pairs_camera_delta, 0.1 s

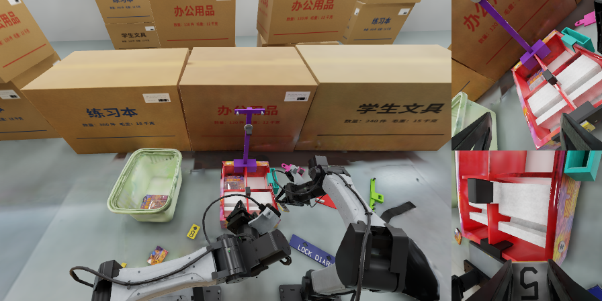R 216 193 737, -58 45 69, 82 30 49, 33. L 67 187 600, 8 -42 90, 74 63 23, 62. Camera 822, -2 -68 -73

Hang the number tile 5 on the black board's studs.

R: position x=-27 y=-21 z=-19 rotation rx=-2.6 ry=+0.7 rz=+5.0 grip=-11 | L: position x=+7 y=+6 z=+0 rotation rx=+3.6 ry=-1.4 rz=+0.7 grip=-1
